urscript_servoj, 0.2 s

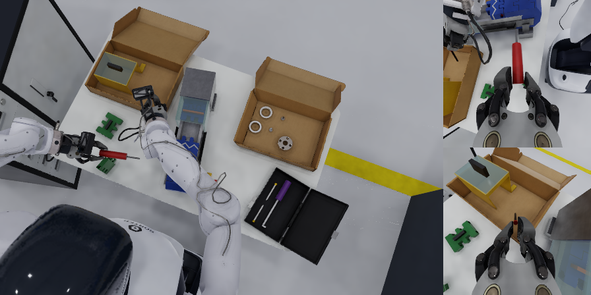R joints -30 -103 -5 -47 -14 27 11, 545 220 116, 70 51 -49, 59 -81 0, 8. L joints 47 5 -11 -110 62 -38 20, 300 281 152, 23 -76 -61, -97 -18 -13, 25. Camera 174 -186 1321, 24 9 -97, 36 -93 1
servoj([-0.5228, -1.7970, -0.0788, -0.8156, -0.2372, 0.4675, 0.1860]) # right
rq_move(236) # right
servoj([0.8262, 0.0806, -0.1938, -1.9196, 1.0851, -0.6657, 0.3523]) # left
rq_move(197) # left

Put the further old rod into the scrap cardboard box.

servoj([-0.5240, -1.7923, -0.0795, -0.8167, -0.2369, 0.4734, 0.1888]) # right
rq_move(255) # right
rq_move(236) # left
